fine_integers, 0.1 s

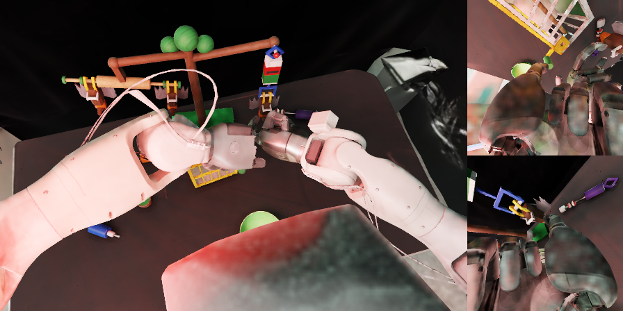R 504 -143 177, 94 -11 -32, -13 -99 -4, 42, tips -47 -71 200, -43 -120 199, -23 -78 100, -3 -80 92, 15 -86 82. L 399 -44 201, 24 -20 -95, -8 -98 18, 33, tips -44 81 195, -43 121 196, -19 78 98, 0 79 93, 19 85 82. Camera 190 34 806, 35 -10 -93, -27 -96 0
50394,-14325,17683,25074,-2042,18114,4180,-4741,-7131,19971,-4265,-11969,19905,-2280,-7815,10017,-284,-8003,9219,1510,-8609,8158,39936,-4444,20126,29221,-898,3735,3266,-4394,8052,19475,-4266,12087,19616,-1899,7829,9834,49,7931,9252,1901,8534,8166

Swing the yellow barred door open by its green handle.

50387,-14317,17669,25075,-2042,18106,4444,-4742,-7141,19969,-4254,-11941,19898,-2279,-7814,10018,-284,-8003,9219,1510,-8609,8158,39786,-4368,18160,29227,-927,3714,3611,-4349,8135,19444,-4244,12027,19599,-1899,7829,9834,49,7931,9252,1900,8534,8166
